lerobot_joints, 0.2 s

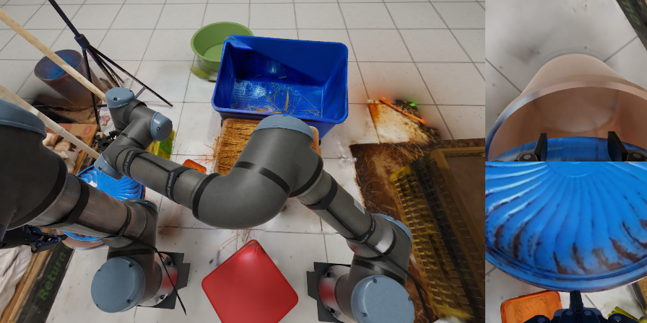R joints -24 -145 -52 -68 110 -75, 377 448 311, -28 21 -93, 62 79 -1, 0. L joints 10 -86 -134 -62 80 -41, 121 649 313, 20 -17 -96, 62 78 -1, 60. Camera 71 -3 1015, 44 5 -89, 6 -100 -3
{"right_j1.pos": -23.5, "right_j2.pos": -144.8, "right_j3.pos": -52.2, "right_j4.pos": -68.4, "right_j5.pos": 110.2, "right_j6.pos": -75.1, "right_grip.pos": 0, "left_j1.pos": 10.1, "left_j2.pos": -86.3, "left_j3.pos": -133.7, "left_j4.pos": -61.8, "left_j5.pos": 80.1, "left_j6.pos": -40.9, "left_grip.pos": 69}

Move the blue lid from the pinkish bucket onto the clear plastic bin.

{"right_j1.pos": -24.5, "right_j2.pos": -142.0, "right_j3.pos": -57.3, "right_j4.pos": -65.8, "right_j5.pos": 110.8, "right_j6.pos": -74.6, "right_grip.pos": 0, "left_j1.pos": 8.1, "left_j2.pos": -84.4, "left_j3.pos": -135.5, "left_j4.pos": -62.4, "left_j5.pos": 80.1, "left_j6.pos": -41.0, "left_grip.pos": 68}
